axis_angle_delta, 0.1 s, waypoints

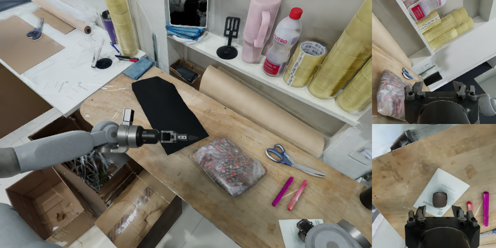R 303 -326 53, 31 -27 -91, 65 76 -1, 61. L 461 91 188, 26 -97 0, -49 -13 87, 73. Camera 98 15 805, 54 16 -82, 28 -96 0

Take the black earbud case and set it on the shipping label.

right position: 0.3 0.0 3.8; rotation: -0.04 -0.63 0.78 1.4; gripper: 6.2
left position: 0.0 0.0 0.0; rotation: 0.61 0.37 0.70 0.2; gripper: 7.5
